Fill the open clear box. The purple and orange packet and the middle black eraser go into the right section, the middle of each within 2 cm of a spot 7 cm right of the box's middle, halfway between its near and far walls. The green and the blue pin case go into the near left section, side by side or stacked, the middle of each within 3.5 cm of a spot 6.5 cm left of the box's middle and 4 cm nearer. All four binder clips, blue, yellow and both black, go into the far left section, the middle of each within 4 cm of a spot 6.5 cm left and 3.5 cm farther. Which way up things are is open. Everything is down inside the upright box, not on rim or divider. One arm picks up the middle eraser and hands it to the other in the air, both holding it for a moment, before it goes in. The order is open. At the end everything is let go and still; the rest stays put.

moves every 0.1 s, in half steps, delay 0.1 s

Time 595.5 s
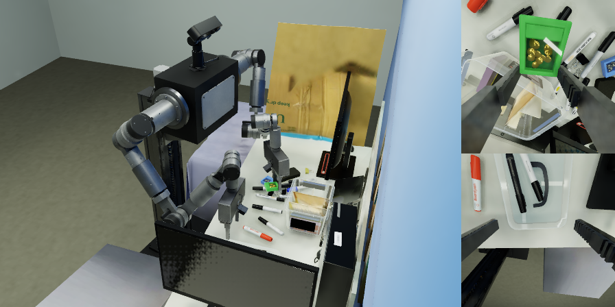C534 R499776540501600499466500406091e455749529 L546780608509600500468503595043e531746661 E500543

hold
hold
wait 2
L506502506500494500490e503502505
L524506516499476503490e514504510
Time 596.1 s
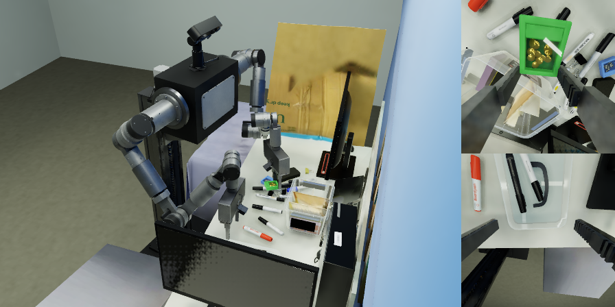C534 R499776540501600499466500406091e455749529 L546779608509600500466503594043e532745661 E500543

L547512527500454504490e528504518
L565514537499438506490e538504523
L577512544499428506490e544504529
L585508549499422506490e547502530
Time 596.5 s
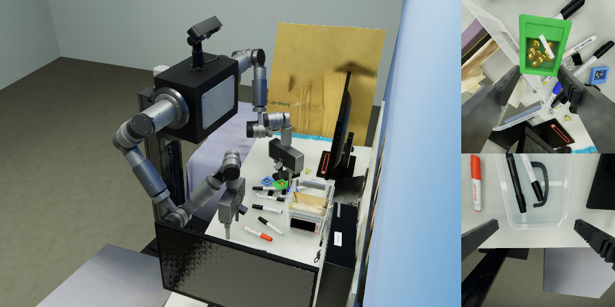C534 R499776540501600499466500406091e455749529 L557782615505600503433501574043e538746665 E500543

L582500548496426505490e545500531
L571496543495434503490e539498528
L557496535497446502490e531498523
L536496520498468501490e519496512
